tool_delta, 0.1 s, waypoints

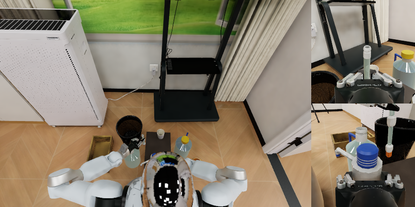R 14 1339 493, -81 49 32, 37 1 93, 68. L -66 1205 616, 63 32 71, 73 7 -68, 15. Camera 1549, 2 78 63, 100 -2 0

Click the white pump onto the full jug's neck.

R595503460493503501485 L501499500501500500485
